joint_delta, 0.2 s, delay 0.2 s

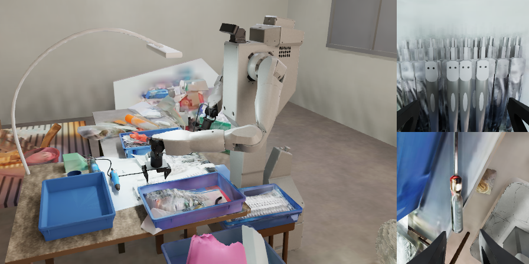R joints 28 -59 32 136 -114 36 -59, 235 -215 41, 38 0 -93, -86 -38 -35, 33. L joints 39 39 -49 -77 -21 24 78, 629 230 60, 0 -22 -98, -100 -1 0, 89. Camera 956 1765 876, -32 -88 -34, -94 34 0

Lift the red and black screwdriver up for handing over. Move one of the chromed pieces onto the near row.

R444525554447496494521497 L499475492547495477476501
